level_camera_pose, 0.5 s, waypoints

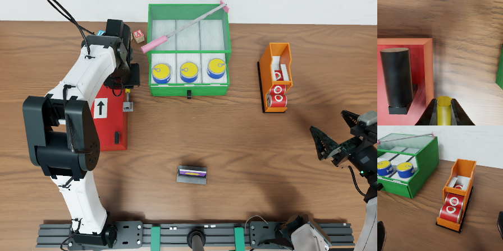R 357 549 195, -42 28 87, 90 -1 44, 94. L -180 711 378, -3 99 16, 100 2 7, 13. Camera 785, 2 95 32, 100 -3 0
R589637299458528587590499544094 L455678344497599516600502507013

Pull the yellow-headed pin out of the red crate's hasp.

R589637299458528587590499544093 L455676346499598518600499507000
